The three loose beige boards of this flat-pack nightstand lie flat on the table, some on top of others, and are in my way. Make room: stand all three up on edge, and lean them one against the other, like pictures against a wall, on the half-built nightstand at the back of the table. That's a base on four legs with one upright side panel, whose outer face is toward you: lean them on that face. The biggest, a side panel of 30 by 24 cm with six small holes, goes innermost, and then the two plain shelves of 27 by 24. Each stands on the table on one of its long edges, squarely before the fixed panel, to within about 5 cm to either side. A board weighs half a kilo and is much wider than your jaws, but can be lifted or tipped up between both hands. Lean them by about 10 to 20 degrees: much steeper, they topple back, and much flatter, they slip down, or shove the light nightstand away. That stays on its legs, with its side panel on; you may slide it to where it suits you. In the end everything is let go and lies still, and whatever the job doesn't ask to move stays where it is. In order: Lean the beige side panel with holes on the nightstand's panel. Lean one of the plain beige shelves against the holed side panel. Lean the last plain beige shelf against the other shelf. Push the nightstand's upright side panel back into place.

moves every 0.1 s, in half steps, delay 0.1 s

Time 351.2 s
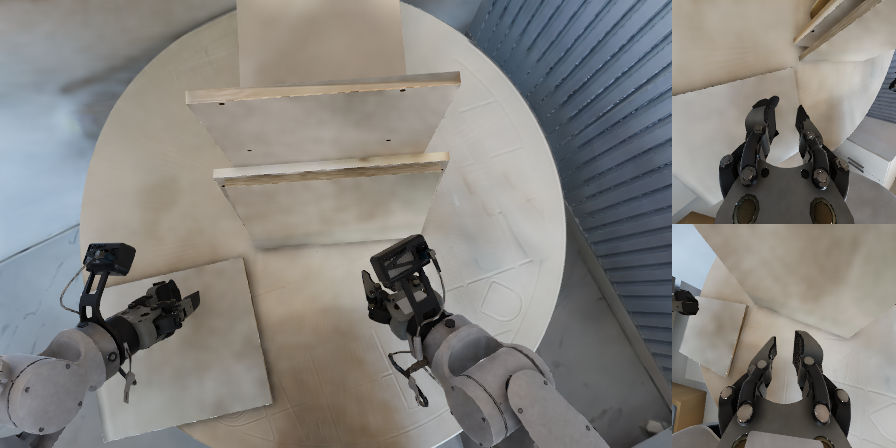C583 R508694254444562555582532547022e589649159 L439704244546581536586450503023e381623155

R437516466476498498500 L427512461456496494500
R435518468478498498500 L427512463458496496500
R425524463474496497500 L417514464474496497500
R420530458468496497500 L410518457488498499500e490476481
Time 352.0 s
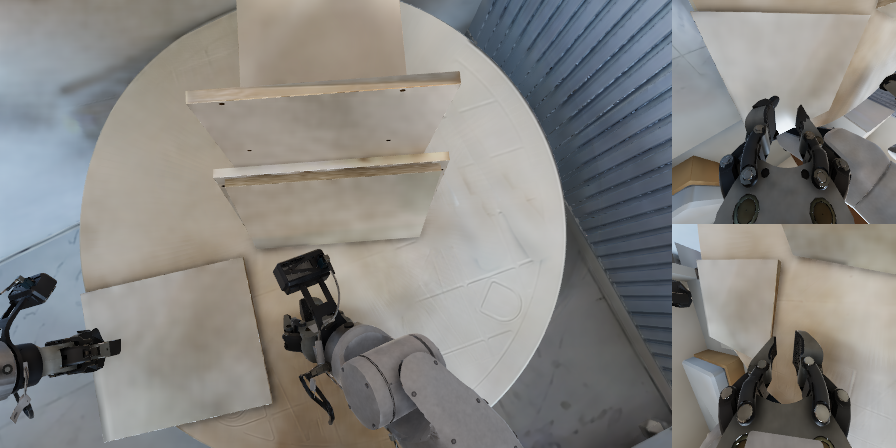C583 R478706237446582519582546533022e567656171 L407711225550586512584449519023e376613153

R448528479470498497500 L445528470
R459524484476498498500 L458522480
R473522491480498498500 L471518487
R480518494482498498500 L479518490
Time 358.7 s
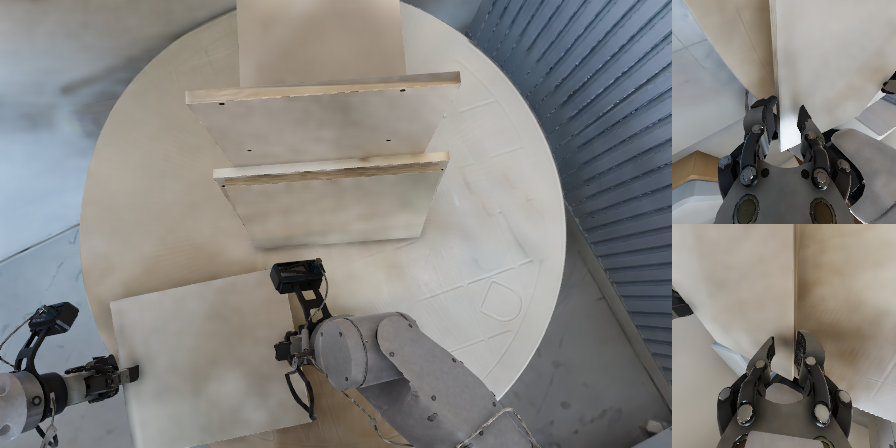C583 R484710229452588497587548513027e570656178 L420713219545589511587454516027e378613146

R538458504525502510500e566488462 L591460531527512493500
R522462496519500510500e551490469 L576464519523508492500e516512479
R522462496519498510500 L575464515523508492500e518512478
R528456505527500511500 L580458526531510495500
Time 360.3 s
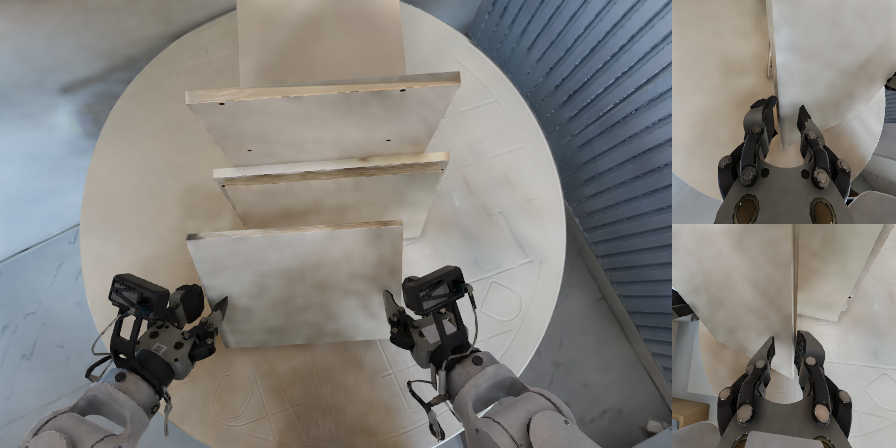C583 R521689251449552569586530541027e603639153 L456691250542554573591472468027e393627139

R512488525533492507500 L570482529535508493500
R507494527531494507500 L566490528533508495500
R500498524529494507500 L560494526529508495500
R490496517522494506500 L551496517519508494500
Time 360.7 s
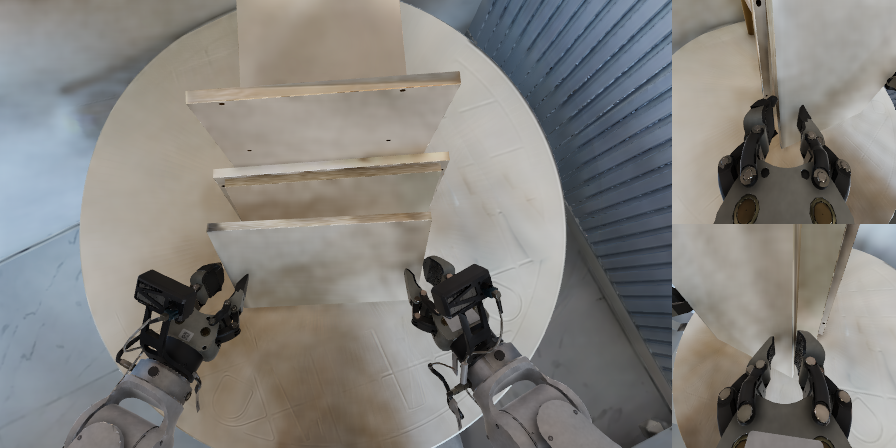C583 R527689259448533579586520548027e604638153 L463690259542535583591482462027e398634142

R483494512513494507500 L543496512513508495500
R475492512509492507500 L539494512511508495500
R473490509509492507500 L537494512509508495500
R471490505507492507500 L537494508507508495500
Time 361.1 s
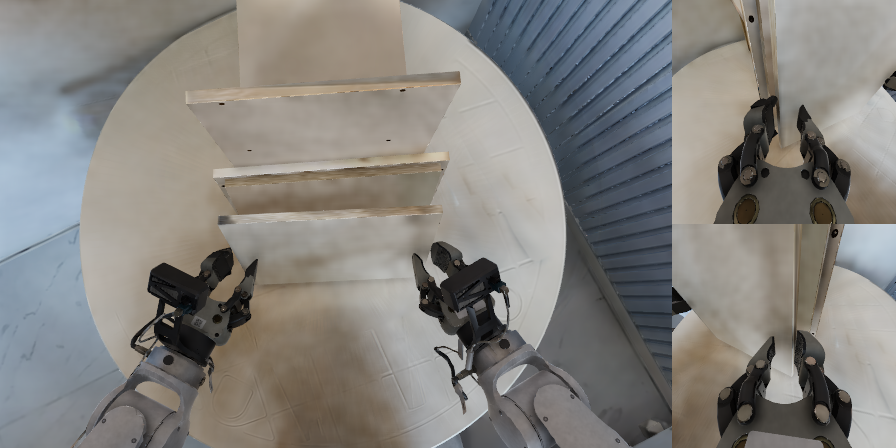C583 R529690264448527581586516549027e602640155 L465690263542529586591486460027e402638145

R470490501505492507500 L538494502507506495500
R470488501505492507500 L536492500506506497500
R468488499505492507500 L536492500504508496500
R468488499507492507500 L536494501505508494500
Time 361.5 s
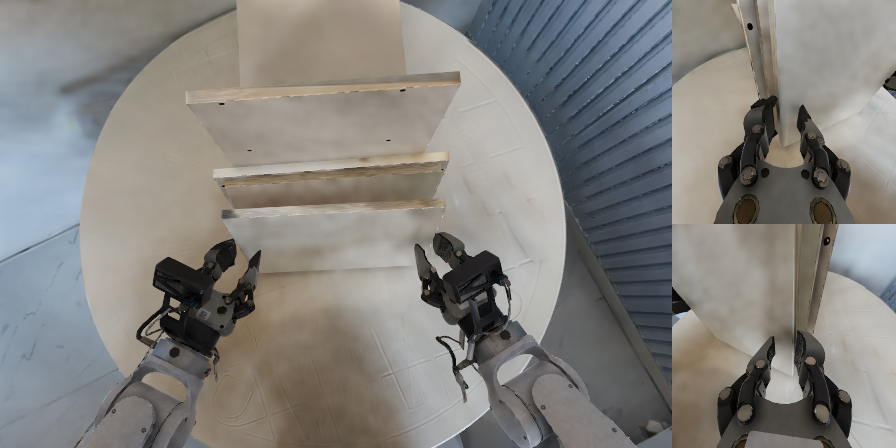C583 R530691267449524582586514549027e601641156 L465690266542526587591488460027e404640147

R466490497505492507500 L536494500505508494500
R467490491503492506500 L537494494503508494500
R465488487501492506500 L535492489501508494500
R463488486501492508500 L535492487500508496500
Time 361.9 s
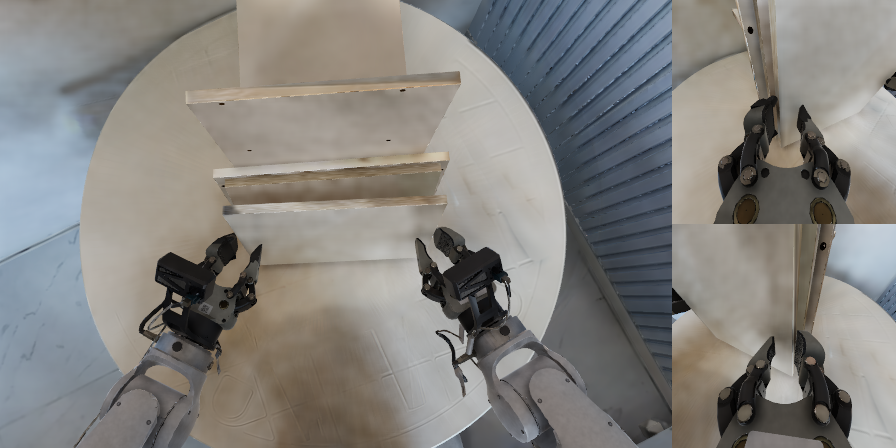C583 R530691268449522583586513549027e600642157 L466691268542524588591489460027e404640148

R463488486499492508500 L535492487500508496500
R463486484499492506500 L535492487501508494500
R463486484501490506500 L535490487499508494500
R465484485501490506500 L537490488499508494500
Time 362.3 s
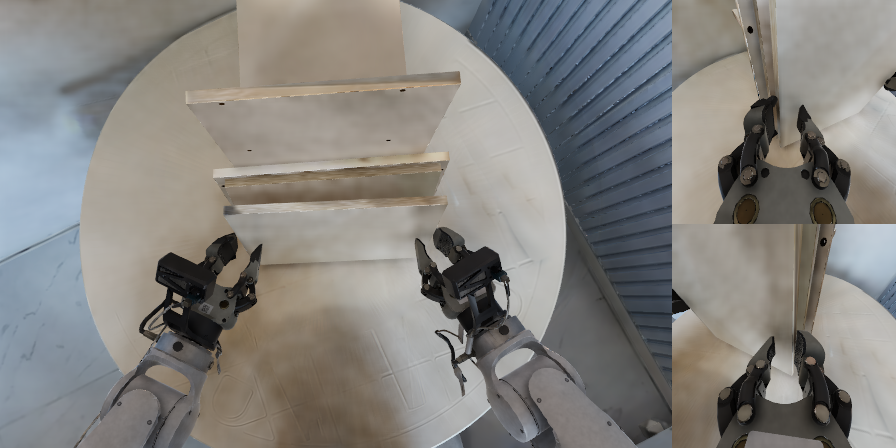C583 R530691268449523583586513549027e600642157 L466691268541524588591489460027e405641148

R465484485501490506500 L537490488501510494500
R463484484501490508500 L535490487501510494500
R463484484501492508500 L536490485501508494500
R463484484501492508500 L536490485501508494500
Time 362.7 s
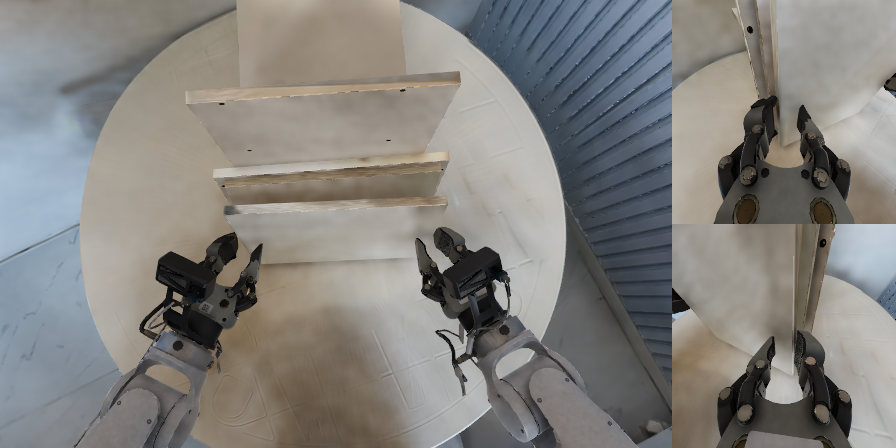C583 R530691268449523583586513549027e600642157 L466691268542524588591488460027e405641148

R463484484501492506500 L536490485501508494500
R463484486501492506500 L536490485501508494500
R463484484501492508500 L536490485501508494500
R463488488501490508500 L535494489500508496500
R463492492501490508500 L535498493500508496500
R462494494501490508500 L533500495501508494500
R461492492501492508500 L533498491501508494500
R463492492501492506500 L535498491501508494500
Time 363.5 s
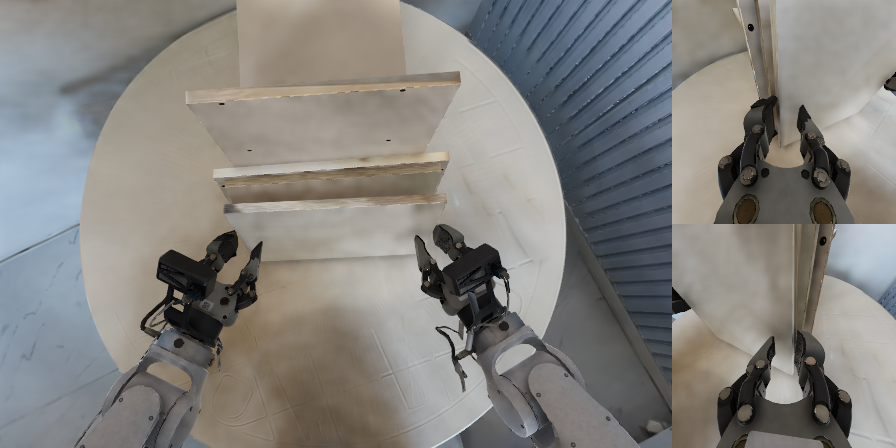C583 R530692269448522583586513550027e600643158 L465692269541524588591489460027e405641149

R462494494501490506500 L535498493500508496500
R462494496501490506500 L537500496500508496500
R463492492501490508500 L537498494499508494500
R461492492501490508500 L537498492499508494500
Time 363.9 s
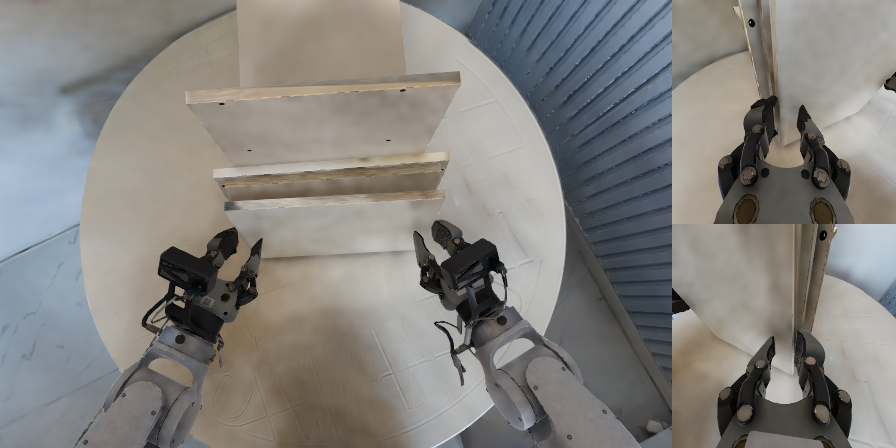C583 R530694271448522583585513550027e598644160 L465693270541524588591489461027e406642150

R459496492501490506500 L535500493501508494500
R459496492501492506500 L535500493501508494500
R461496488499492508500 L537502492500508496500
R461498486499490508500 L539502490500508496500
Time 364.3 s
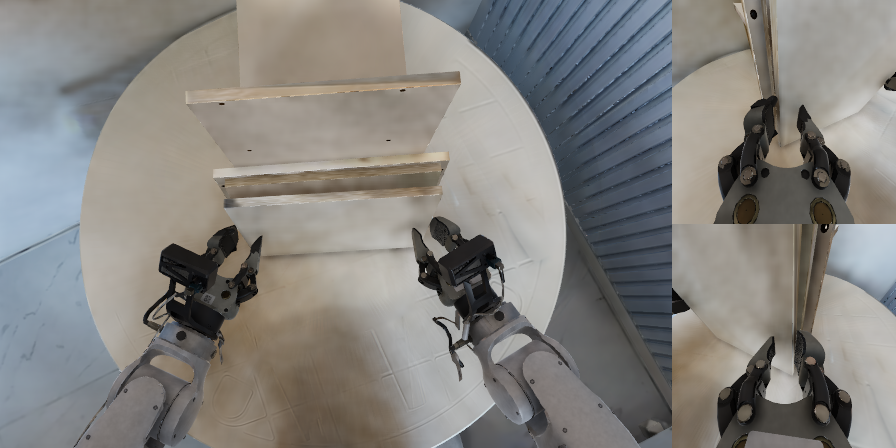C583 R530695272448522583585513550027e597645161 L465694272540524588592489461027e407643151

R461496486501490508500 L540502486501508494500
R462498482499490506500 L538504484499510494500
R460502480499490506500 L538508482496510496500
R460504480499490506500 L538512482496510496500
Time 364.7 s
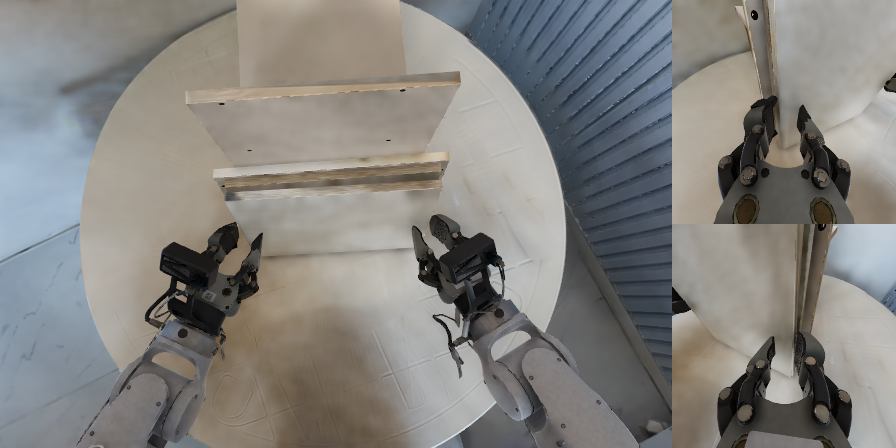C583 R530696273448520583585513551027e597645161 L465695272540522589592489461027e407643152

R500500500500500500500 L500500500500500500500
R500500500 L500500500
R496500498 L502500498
R494498495 L504500496
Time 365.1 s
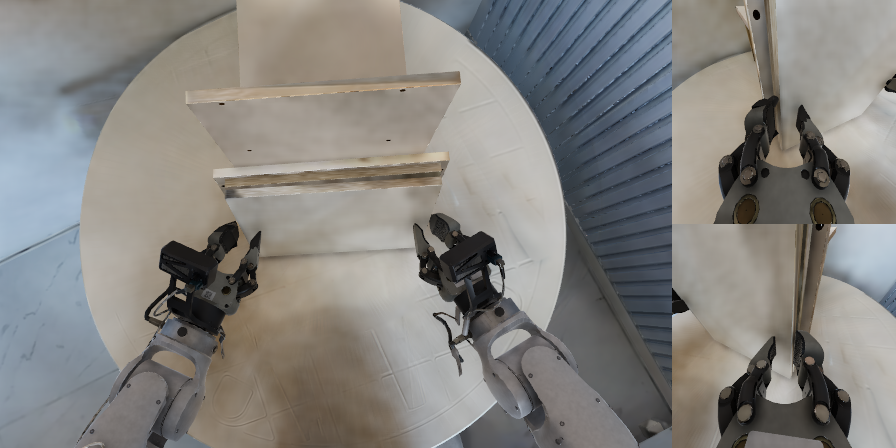C583 R530696274448520583585513550024e597645162 L465695273540522589592489462024e407643152

R494500495 L504500496
R494498495 L506500497
R505498492500498502514 L495500493500502500514
R517498490500498502506 L485498488500502498506
R530494477 L474494473
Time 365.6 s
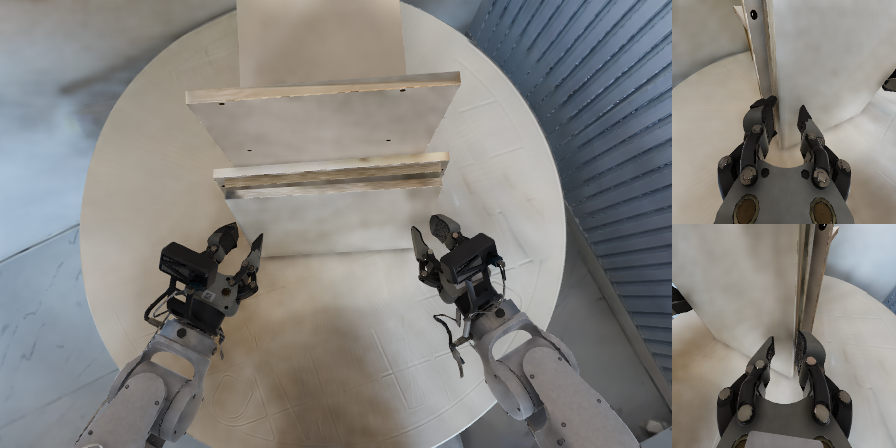C583 R530696273447520582585514552030e598645161 L465694272541522588591489460030e407643151

R536490463 L470490459
R535486445 L472488441
R538486435 L471486431
R533490447 L475490443
